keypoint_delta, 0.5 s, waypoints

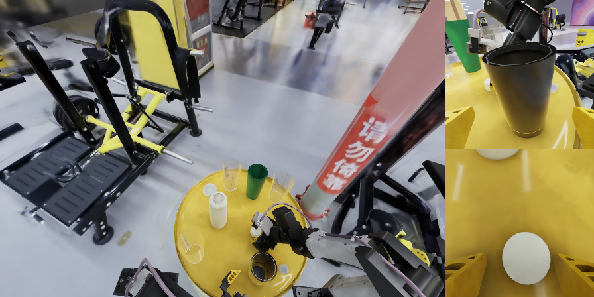R 157 820 280, -56 77 32, 51 2 86, 66. L 97 753 90, 68 6 73, 73 10 -68, 94. Camera 844, 1 73 68, 100 -1 0

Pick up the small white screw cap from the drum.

R493512507507504507505504497 L502500499502500499493501503
